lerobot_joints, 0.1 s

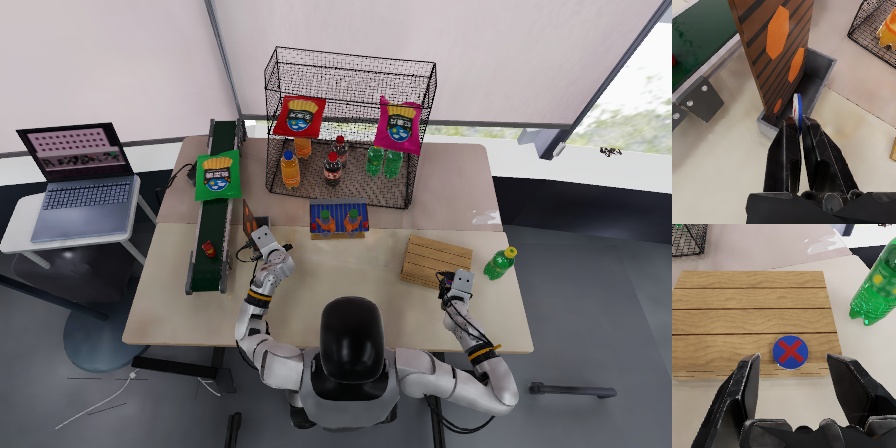R joints 27 -72 -19 -31 91 23 -36, 265 -318 104, 76 -24 -60, -30 -96 0, 49. L joints -38 37 -9 -5 -86 38 79, 386 235 115, 69 41 -59, 55 -83 6, 3. Camera -146 44 1126, 51 -2 -86, -1 -100 2
{"right_j1.pos": 27.3, "right_j2.pos": -72.5, "right_j3.pos": -18.9, "right_j4.pos": -30.9, "right_j5.pos": 91.1, "right_j6.pos": 22.6, "right_j7.pos": -35.8, "right_grip.pos": 60, "left_j1.pos": -38.5, "left_j2.pos": 37.4, "left_j3.pos": -8.8, "left_j4.pos": -4.9, "left_j5.pos": -86.3, "left_j6.pos": 38.1, "left_j7.pos": 79.2, "left_grip.pos": 4}

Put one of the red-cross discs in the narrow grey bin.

{"right_j1.pos": 27.3, "right_j2.pos": -72.5, "right_j3.pos": -18.9, "right_j4.pos": -30.9, "right_j5.pos": 91.0, "right_j6.pos": 22.6, "right_j7.pos": -35.8, "right_grip.pos": 61, "left_j1.pos": -38.5, "left_j2.pos": 37.3, "left_j3.pos": -8.9, "left_j4.pos": -4.9, "left_j5.pos": -86.1, "left_j6.pos": 38.1, "left_j7.pos": 79.2, "left_grip.pos": 0}
